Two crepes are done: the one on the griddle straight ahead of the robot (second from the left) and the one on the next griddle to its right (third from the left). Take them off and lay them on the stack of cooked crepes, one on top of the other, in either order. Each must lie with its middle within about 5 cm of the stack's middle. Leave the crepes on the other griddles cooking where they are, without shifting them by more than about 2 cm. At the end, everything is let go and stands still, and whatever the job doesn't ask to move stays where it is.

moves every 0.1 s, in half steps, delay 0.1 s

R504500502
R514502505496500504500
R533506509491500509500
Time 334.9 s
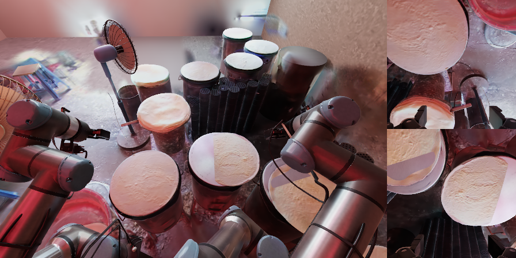C548 R585636359501588547400501500088 L399638361498588548400498499088

R558510515483500516500
R582516519478502522500
R608522521472502529500
R632528521469502537500
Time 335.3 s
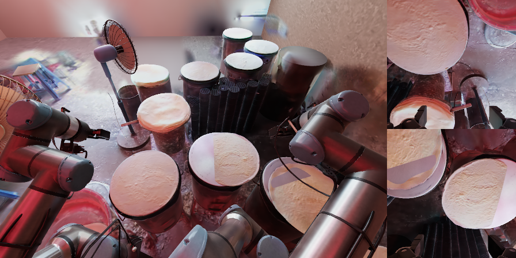C548 R589637360498590543400497500088 L399638361498588548400498499088

R656536518466502545500
R678546513467502553500
R695556505467504561500
R712566493470504569500
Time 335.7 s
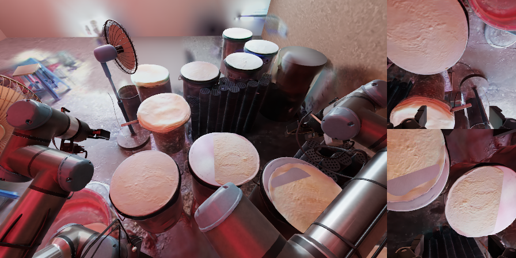C548 R609642363480594529402479503088 L399638361498588548400498499088

R723576480474506575500
R734586463481508580500
R680570466487506563500
R683578454492508565500
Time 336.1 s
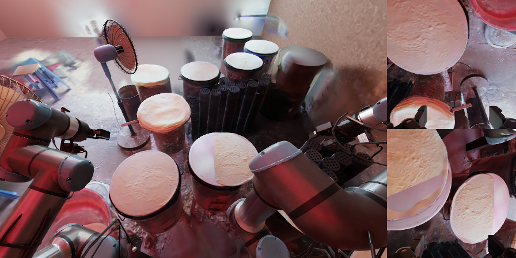C548 R635650361454587519413451510088 L399638361498588548400498499088

R685586440498510568500
R698602420503514576500
R706614404507518582500
R660592420508516564500
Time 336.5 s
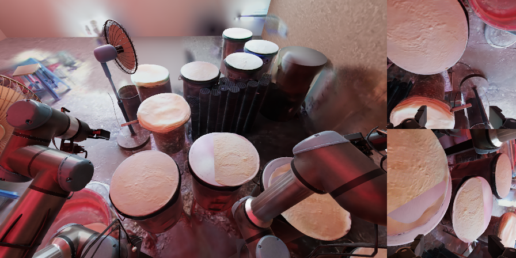C548 R657660355431570519431429514088 L399638361498588548400498499088

R655598410512518563500
R648602401516520563500
R649612387520522567500
R644620377524526566500
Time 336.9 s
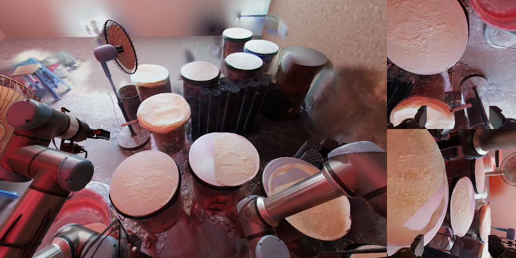C548 R677672344416548528455412515088 L399638361498588548400498499088

R633620374526528564500
R616614377527528558500
R598604387525526552500
R578592401522524544500
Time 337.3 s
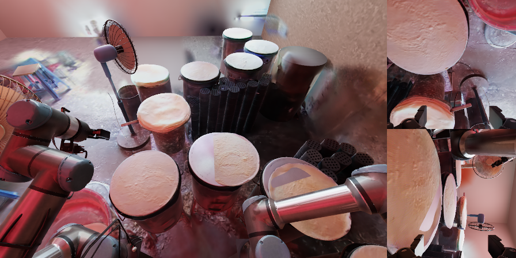C548 R692685331411524539478403510088 L399638361498588548400498499088

R559574419519520534500
R541556440514514525500
R527536462509510515500
R514522477505506510500
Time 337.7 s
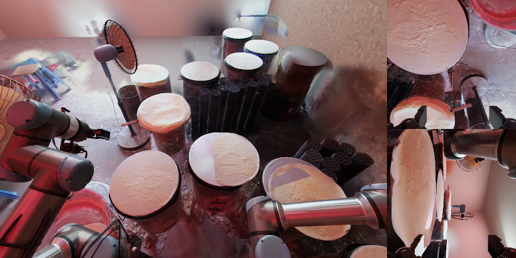C548 R701695319413503549497400502088 L399638361498588548400498499088

R509512487
R503506494
R502504498
hold
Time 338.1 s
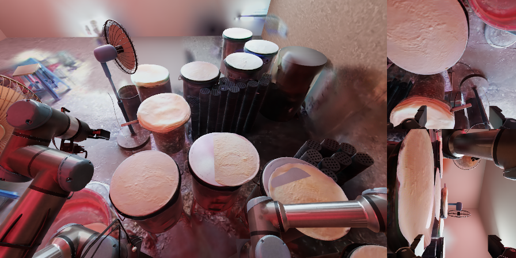C548 R703697317414500551500400500088 L399638361498588548400498499088

hold
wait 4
R500510500500498498460
R498522500500498498460
R496532500500498498460
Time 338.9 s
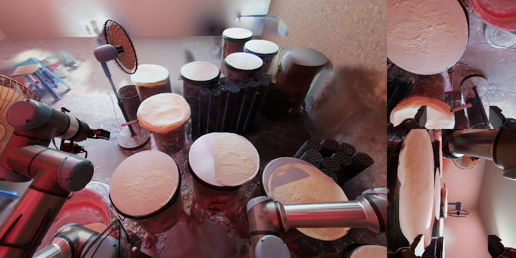C548 R703698317414500551501400500088 L399638361498588548400498499088

R496540502
R494544503500500500463
R494544505500500500477
R494546505500500500491
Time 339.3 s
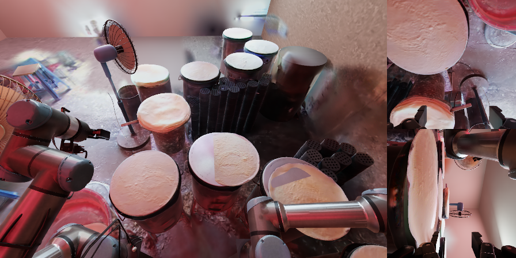C548 R703702317414500550500400500048 L399638361498588548400498499088

R494546505500500500492
R494546505
R494546505
R494546505
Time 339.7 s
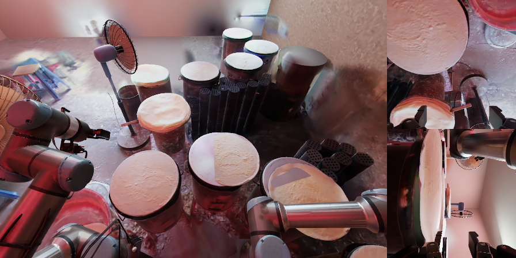C548 R702707317414500551500400500040 L399638361498588548400498499088

R492546505
R492546505
R492546505
R490544505
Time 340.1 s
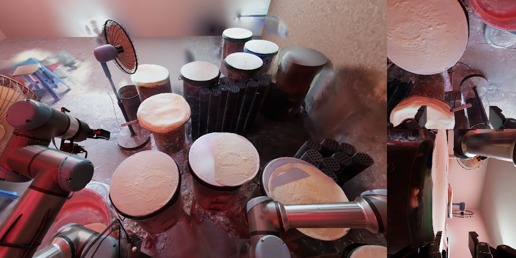C548 R701713317414500551500400500040 L399638361498588548400498499088

R489544507
R483536510
R479530514
R481520512
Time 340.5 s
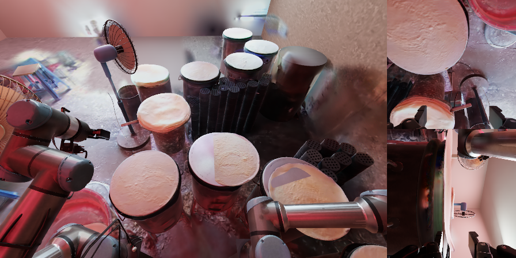C548 R700718318414500551500400500040 L399638361498588548400498499088

R479510514
R477502514
R477500514
R477498514
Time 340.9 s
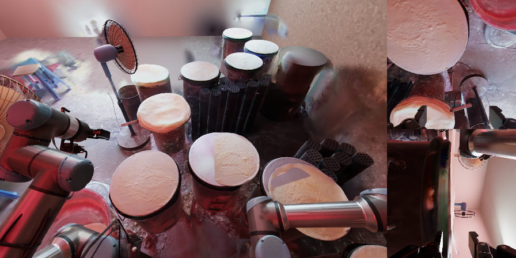C548 R698720319414500551500400500040 L399638361498588548400498499088

R477498514
R479498514
R481498514
R483498512
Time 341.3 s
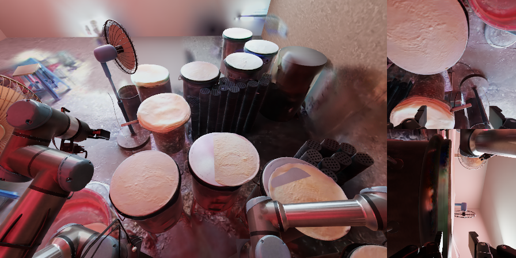C548 R695720321414500551500400500040 L399638361498588548400498499088

R485496511
R485496509
R487496509
R487496509
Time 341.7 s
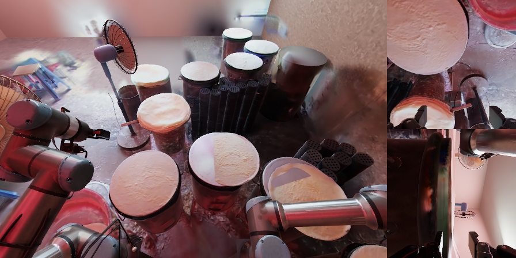C548 R693720322414500551500400500040 L399638361498588548400498499088

R489498507
R491498507
R491498507
R493496507
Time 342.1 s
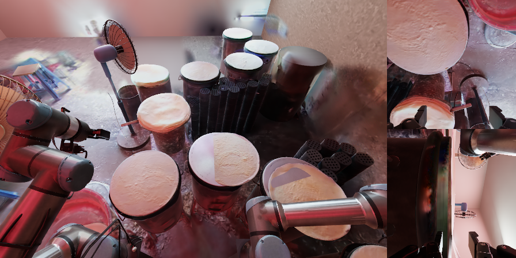C548 R692720323414500551500400500040 L399638361498588548400498499088

R493496507
R492496505
R492496505
R490498505
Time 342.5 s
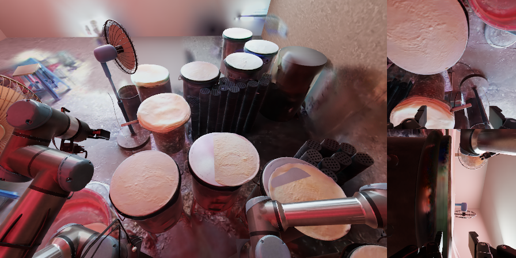C548 R691720323414500551500400500040 L399638361498588548400498499088

R491498507
R491498507
R493498507
R493496507
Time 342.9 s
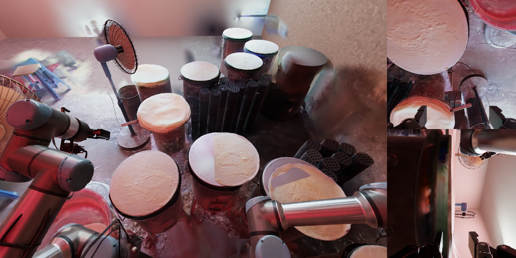C548 R690720324414500551500400500040 L399638361498588548400498499088

R494496505
R494496505
R496496502
R498498502
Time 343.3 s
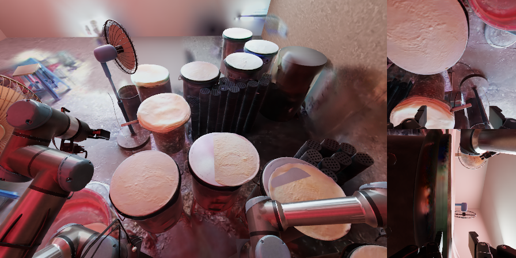C548 R690720324414500551500400500040 L399638361498588548400498499088

hold
hold
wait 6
R500498500500500500460
R500498500500500500460
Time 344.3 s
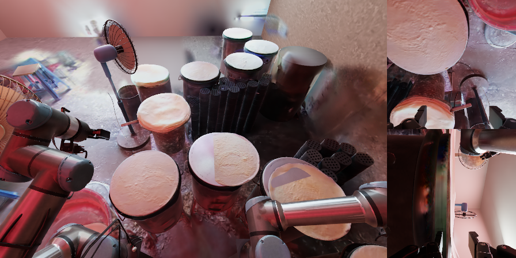C548 R689720324414500550500400500040 L399638361498588548400498499088

R500496500500500500460
R500496500
R500492500500500502471
R500490500500500502485
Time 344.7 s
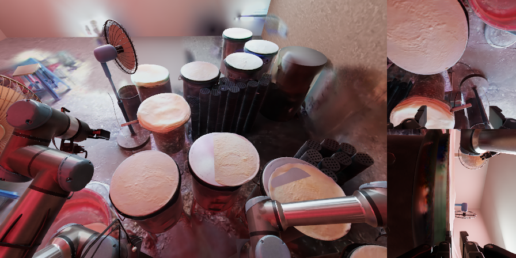C548 R689720324414500550500400500009 L399638361498588548400498499087

R500482500
R500476500
R500468500
R500464500
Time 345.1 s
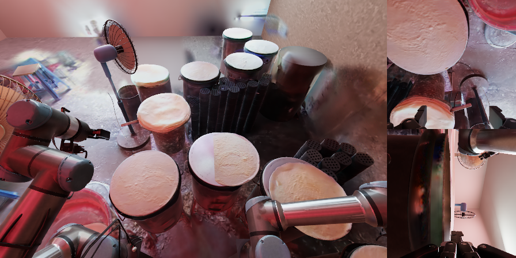C548 R689718324414500550501400500002 L399638361498588548400498499087

R500460500
R500458500
R500456500
R502454500
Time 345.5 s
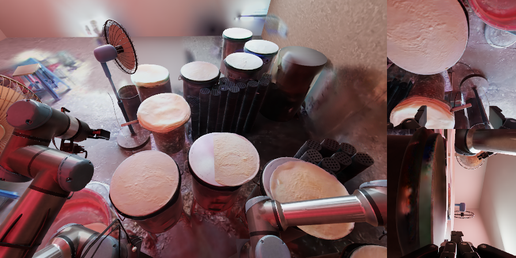C548 R689713324414500550501400500001 L399638361498588548400498499087

R502454500
R502454500
R500454500
R500454500
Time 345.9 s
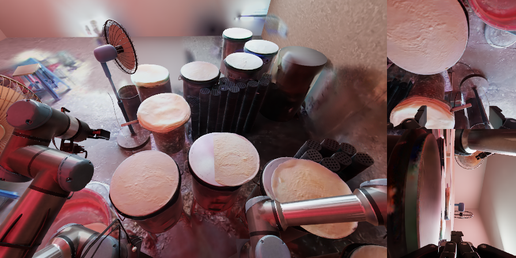C548 R689708324414500550501400500001 L399638361498588548400498499087

R500454500
R500454500
R500454500
R500454500
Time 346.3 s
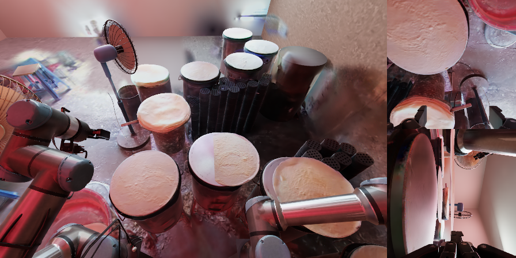C548 R689703324414500550501400500001 L399638361498588548400498499087

R502454500
R502454500
R502466500
R500476500
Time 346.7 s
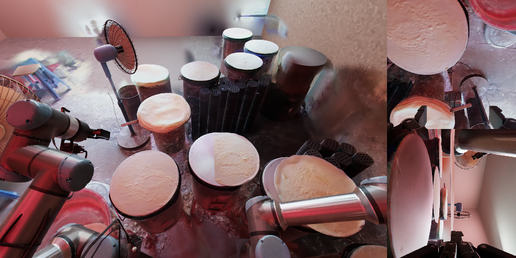C548 R689697324414500550501400500001 L399638361498588548400498499087

R500486500
R500492500
hold
hold
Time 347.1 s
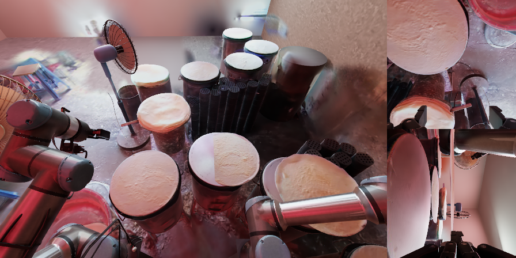C548 R689695324414500550501400500001 L399638361498588548400498499087

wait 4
R499502510
R494502541
R484502590
R471502651
R450500713500502500499
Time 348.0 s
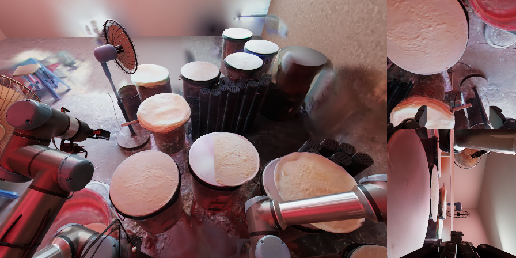C548 R689695329414500550500400500001 L399638361498588548400498499087

R424500774
R434500727
R406500761500504500499
R425502693
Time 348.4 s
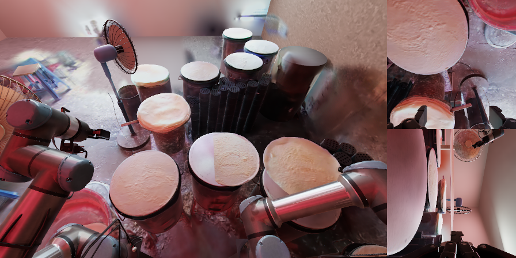C548 R682695357414500551500400500001 L399638361498588548400498499087

R389502741
R410502685
R365502741
R392500686
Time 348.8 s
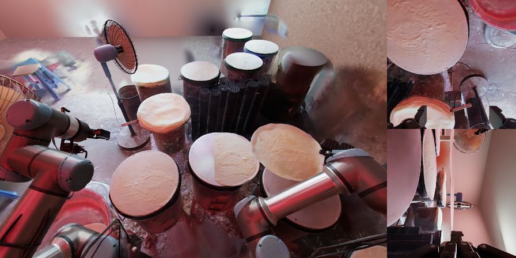C548 R671695383415500552500400500001 L399638361498588548400498499087

R338500741500502500499
R370500686
R310500738
R347502680
